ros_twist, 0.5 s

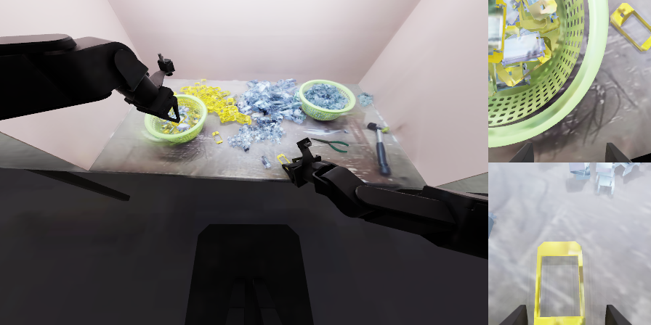R 456 -136 13, 66 36 -66, 49 -87 1, 43. L 535 245 155, 23 -10 -97, -38 -93 1, 41. Base. Camera 219 24 441, 49 0 -87, 1 -100 0

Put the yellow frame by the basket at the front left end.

right_twist: {linear: {x: -0.011, y: -0.005, z: 0.011}, angular: {x: -0.06, y: 0.11, z: -0.04}}
right_gripper: {position: 0.044}
left_twist: {linear: {x: 0.000, y: 0.000, z: 0.001}, angular: {x: 0.00, y: -0.01, z: 0.00}}
left_gripper: {position: 0.042}
cmd_vel: {linear: {x: 0.000, y: 0.000}, angular: {z: 0.000}}
